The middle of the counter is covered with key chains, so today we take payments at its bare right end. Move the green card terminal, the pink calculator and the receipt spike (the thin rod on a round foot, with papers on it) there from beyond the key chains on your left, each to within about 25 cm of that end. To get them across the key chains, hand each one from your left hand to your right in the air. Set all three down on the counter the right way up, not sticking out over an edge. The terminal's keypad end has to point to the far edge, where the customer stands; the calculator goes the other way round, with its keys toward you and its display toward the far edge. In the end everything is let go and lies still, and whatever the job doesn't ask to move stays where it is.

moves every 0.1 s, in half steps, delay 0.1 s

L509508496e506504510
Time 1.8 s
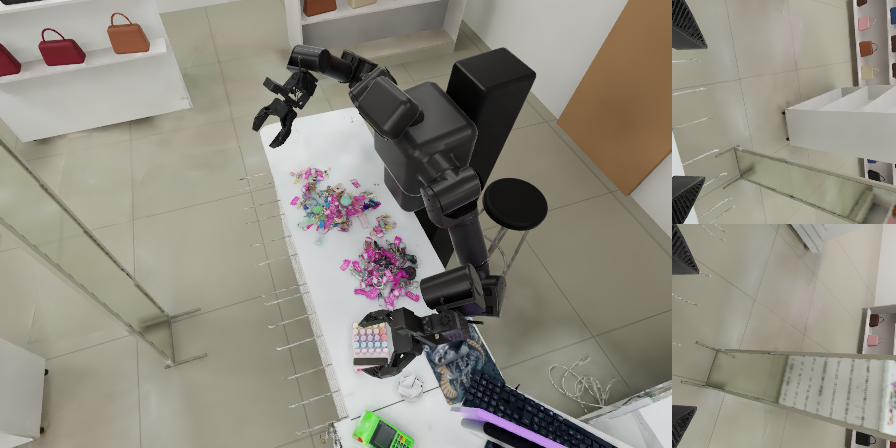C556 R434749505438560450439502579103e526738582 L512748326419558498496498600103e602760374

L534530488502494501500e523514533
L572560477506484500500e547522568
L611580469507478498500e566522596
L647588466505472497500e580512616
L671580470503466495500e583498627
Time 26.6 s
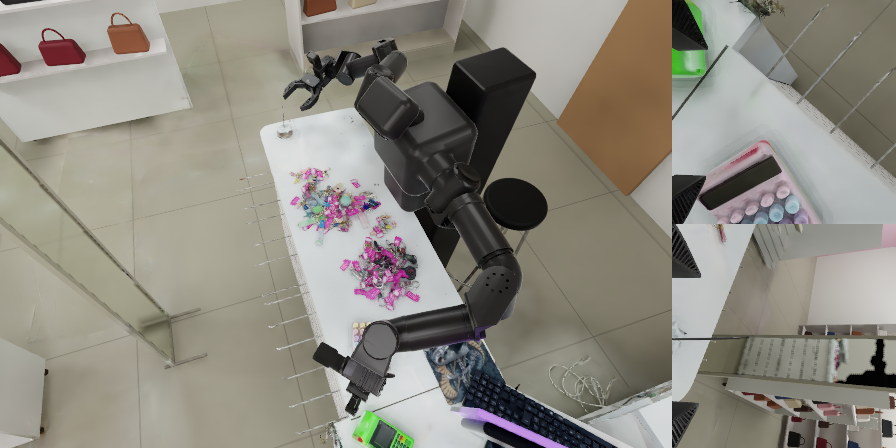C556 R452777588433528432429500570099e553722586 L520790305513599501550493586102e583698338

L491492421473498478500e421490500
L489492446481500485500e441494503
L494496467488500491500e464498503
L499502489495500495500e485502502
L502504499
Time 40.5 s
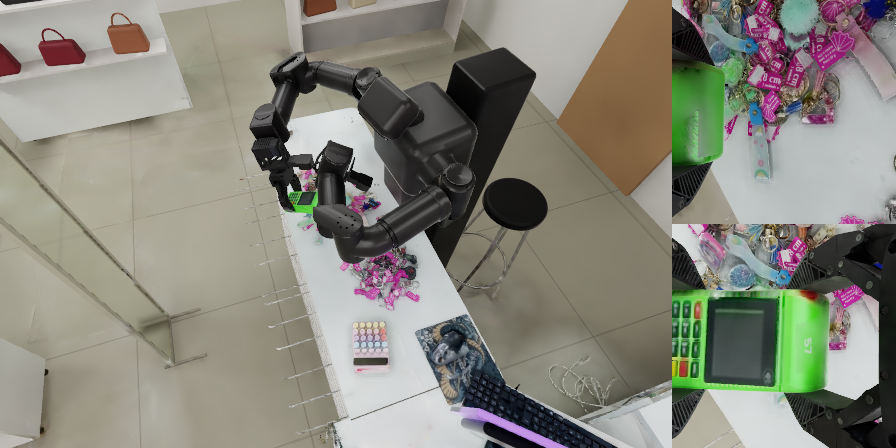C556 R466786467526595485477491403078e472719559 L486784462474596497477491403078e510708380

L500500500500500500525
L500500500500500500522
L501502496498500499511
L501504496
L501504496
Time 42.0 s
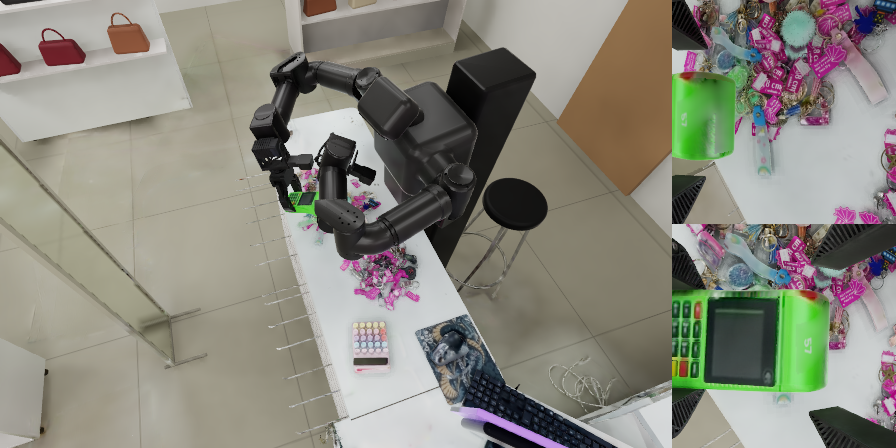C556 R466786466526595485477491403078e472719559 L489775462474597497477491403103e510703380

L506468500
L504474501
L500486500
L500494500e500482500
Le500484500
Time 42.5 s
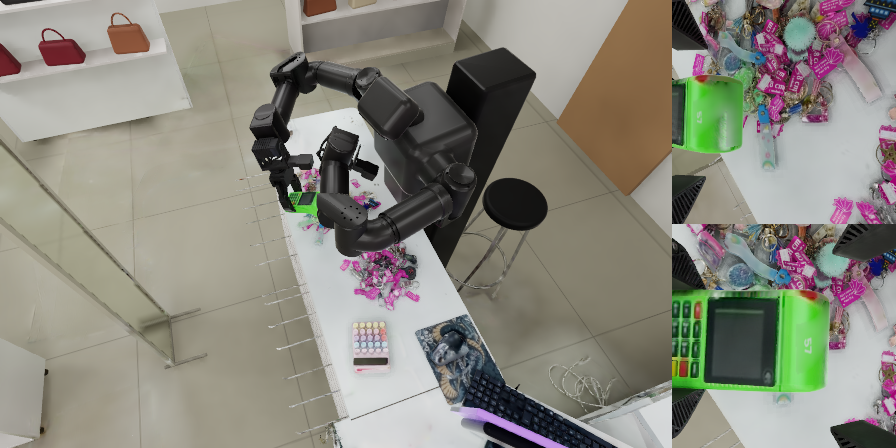C556 R466786466526595484477491403078e472718559 L490771462474597498477492403103e510699380

hold
hold
hold
R504498526492494500490
R507498553481490501490
R504502571479492503490
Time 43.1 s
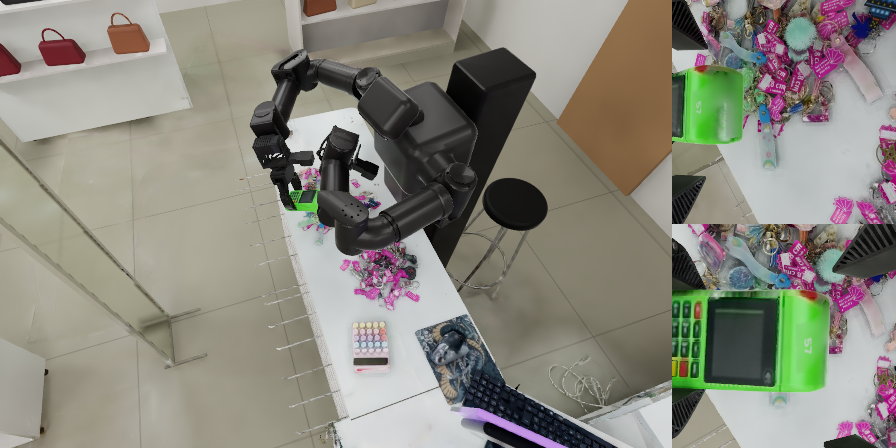C556 R467785471526594478482483403078e476716564 L490771462473596497477491403103e510697380

R506504574481490501490
R506504574483490502490
R504506573485492502490
R506506574489492503490
R506506572489492503490
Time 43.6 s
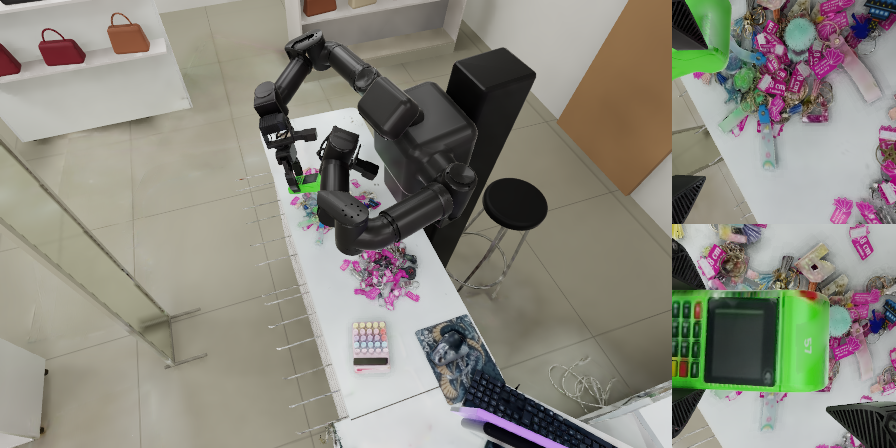C556 R469785488527590465493466406078e488707578 L490771462474596498477491403103e510697380

R506506572489492501490
R506508574493494502490
R506510572495494503490
R508508572495494503490
R508508572495494503490
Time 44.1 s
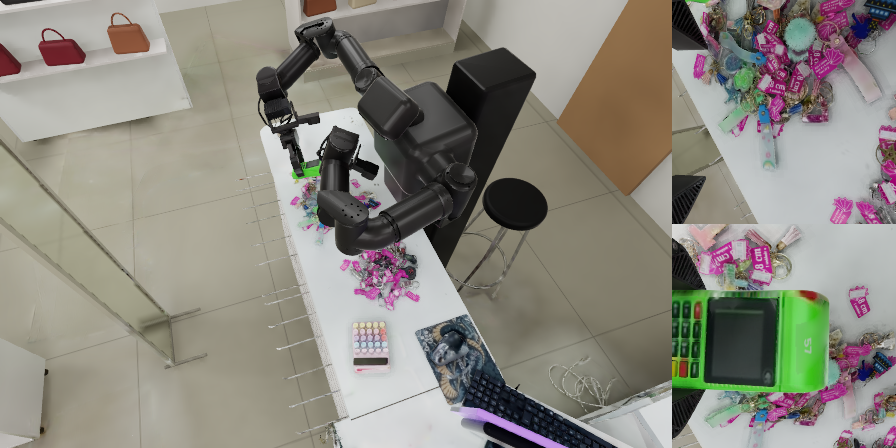C556 R471785506526588460502458409078e497699584 L490771462474596498477491403103e510697380

R508508572498494501490
R507506570499494502490
R505506567501494504490
R507506568501494502490
R507506568501494502490
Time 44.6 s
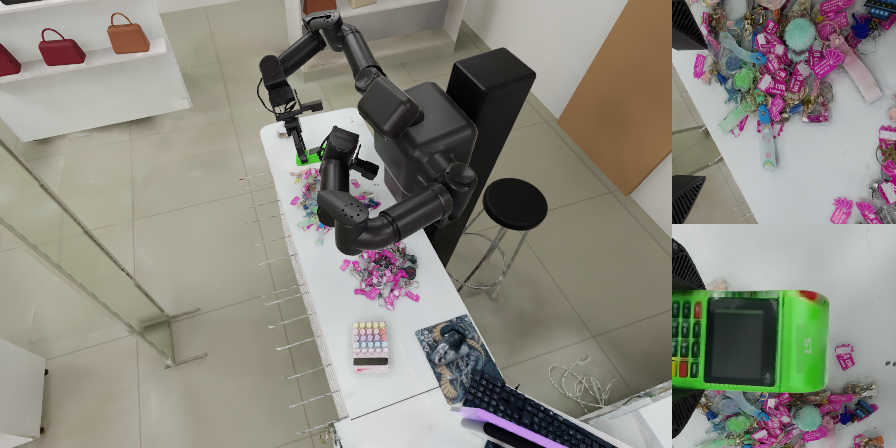C556 R473787523527588461510457410078e503695586 L490771462474596498477491403103e510697380

R505508569503496503490
R507506568505496503490
R507506568508494502490
R507506568508494502490
R507508568508496502490
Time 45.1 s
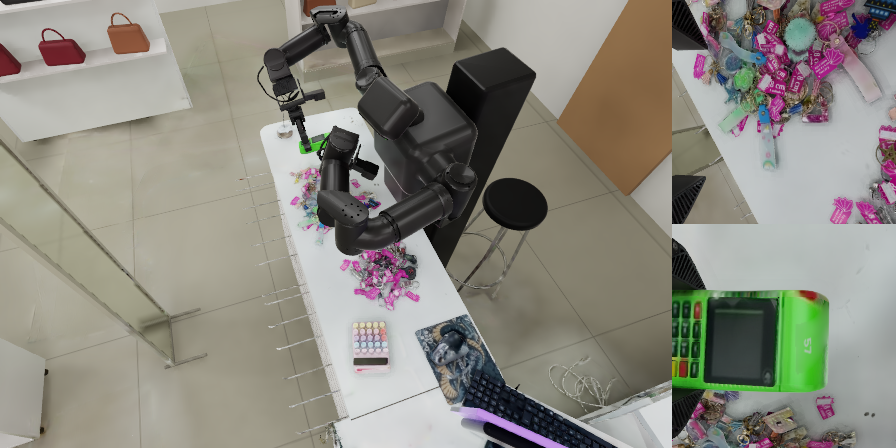C556 R475789541526591467517462409078e508692588 L490771462474596498477491403103e510697380

R510508567508496502490
R508508566510496503490
R510508567512496501490e512480501
R510510565512494501490e508476500
R513510569515494500490
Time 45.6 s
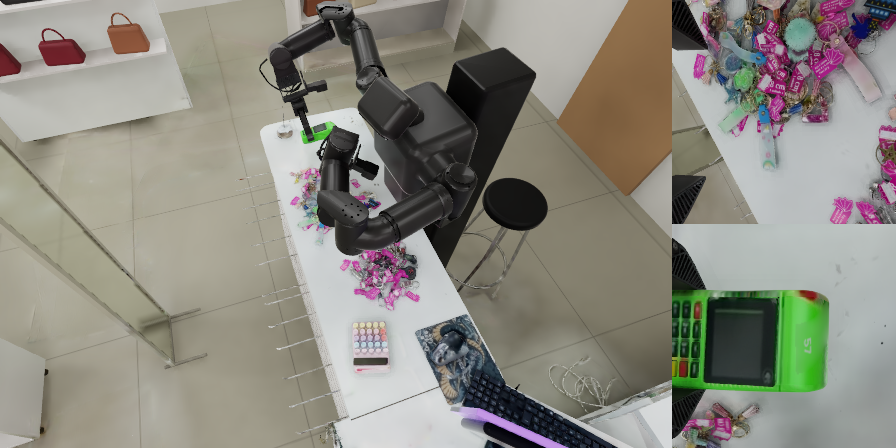C556 R476791559525594477522472407078e512690589 L490771462474596498477491403103e510697380

R514510568516496500490
R514510568516496500490
R515512568517494498490
R515512568517494498490e499472496
R515512568519496499490e496468493
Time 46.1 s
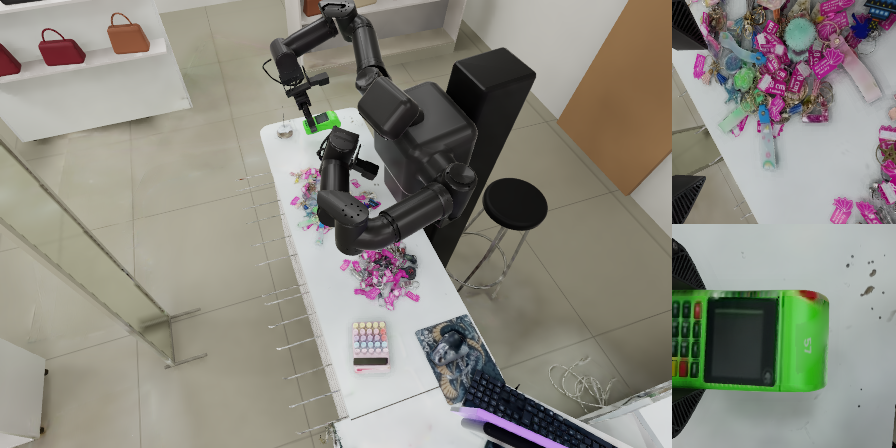C556 R477793575524597492527485405078e514687589 L490771462474596498477491403103e510697380

R520512575523496498490
R515518568519496497490
R514526559517496498490
R512538534511498499490
R509546515e477504494
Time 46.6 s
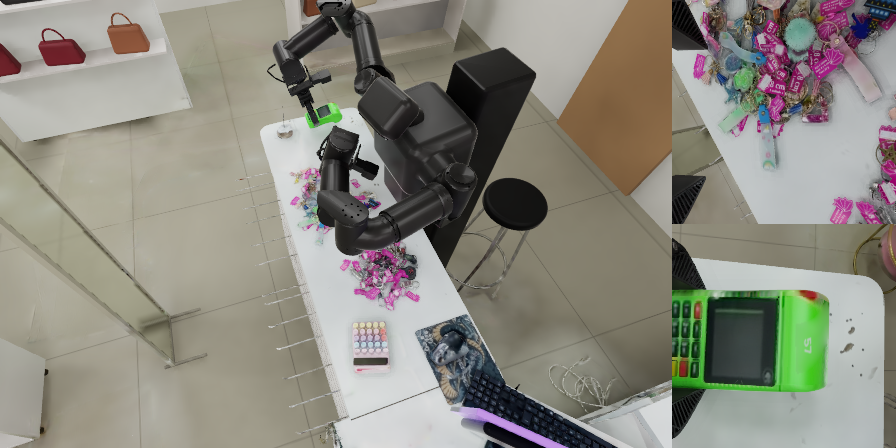C556 R480799590524597508531500405078e512684588 L490771462474596498477491403103e510697380

R507542506e475504493
R512534509
R508520508501500496522
R507508506501500498522
R504502507502500499520
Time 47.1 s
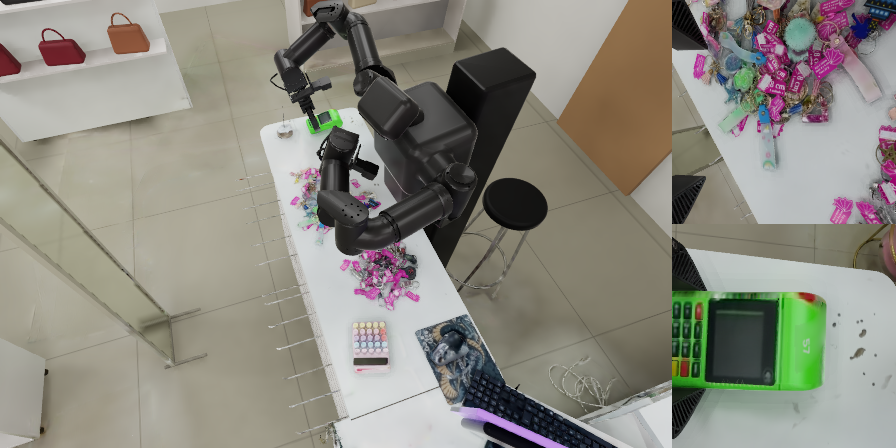C556 R480805590525596508531500405090e509686587 L490771462474596498477491403103e510697380

R505502505502500499510
R503502503
R503502503
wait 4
R492470498
R483440495
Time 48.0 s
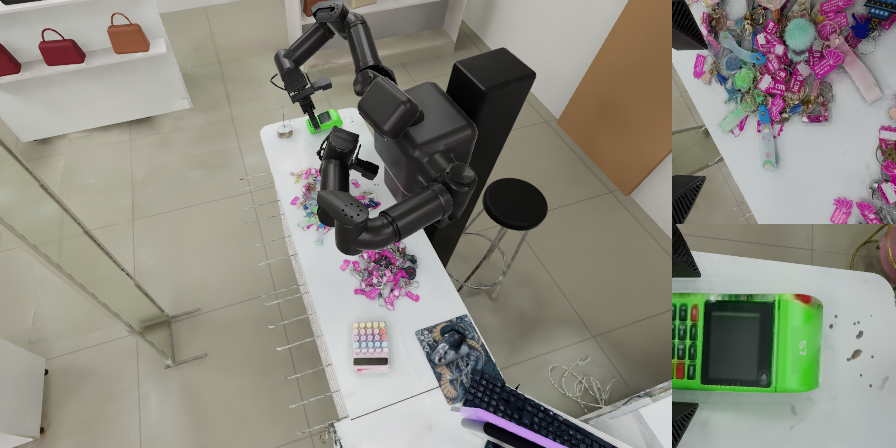C556 R481804591527596509531501405100e509685587 L490771462474596498477491403103e510697380

R470418490
R470410488
R478444490e502466492
R487482495e498476493
R504500501
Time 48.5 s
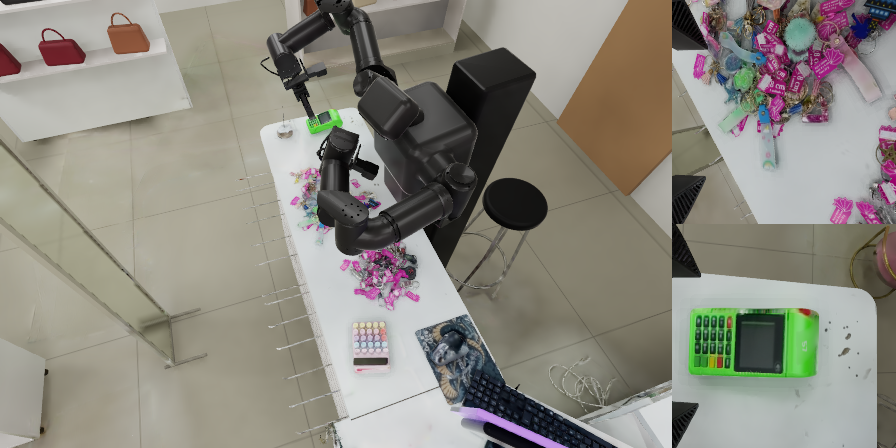C556 R476789589526596509531501405100e511680587 L490771462474596498477491403103e510697379

hold
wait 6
L497502495500498500500e501502496
L489502481503490497500e509506482
L476506459506480493500e520512462
L465510437509470490500e533520444
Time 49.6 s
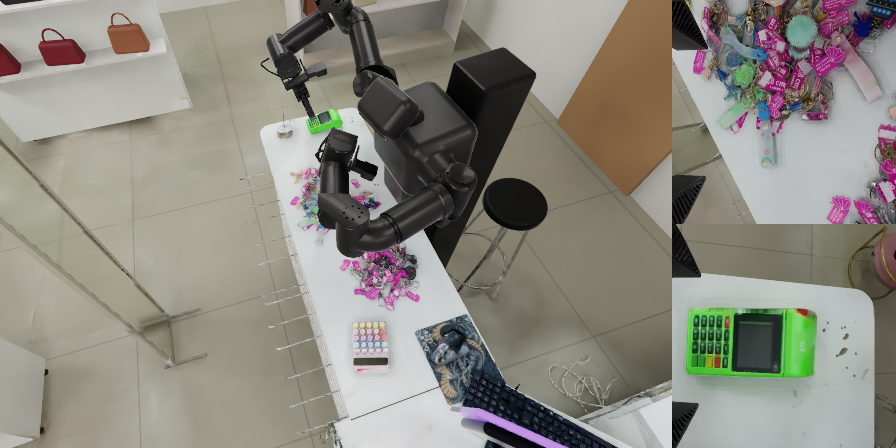C556 R476789589526596509531501405100e510680586 L488771458476597498483493402103e513698375

L460514415511460488500e545526431
L457518394512452485500e560530420
L461524372515446483500e576532414
L468532351517442482500e593532412
L483540333517438482500e607532414
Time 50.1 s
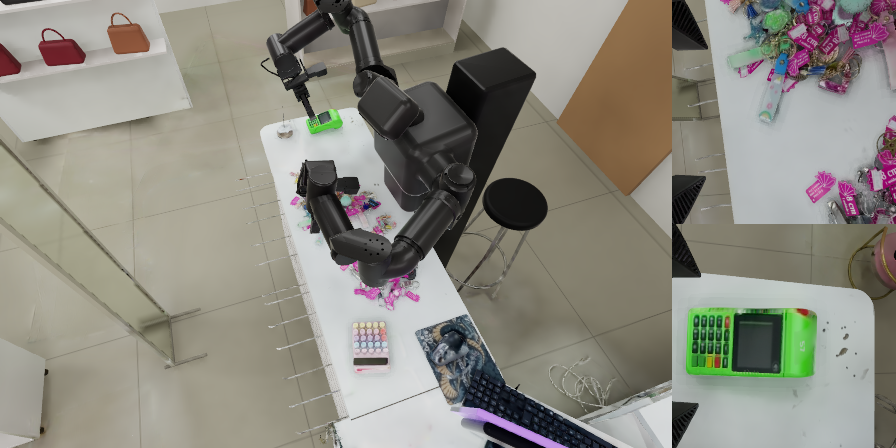C556 R476789589526596509531501405100e510680586 L479776431490599502524505403103e529704357

L500544316515432481500e621530422
L523546306515430481500e632524431
L543548300515430483500e641518443
L567548298513430483500e645510457
L588544304510430484500e646502472
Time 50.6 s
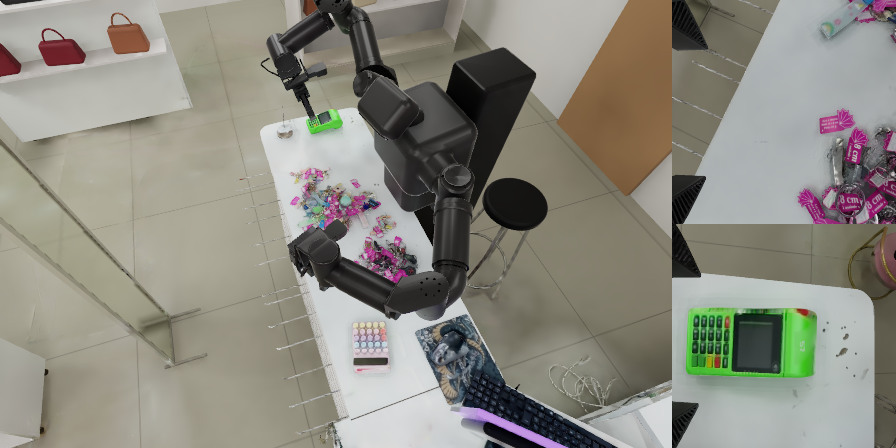C556 R476789589526596509531501405100e510680586 L485787384500599514575509435103e561709342

L602536312507432487500e642494485
L615528325505436489500e635488498
L624522342503442490500e622482507
L622516362500448492500e608478513
L614508385500456492500e591478517
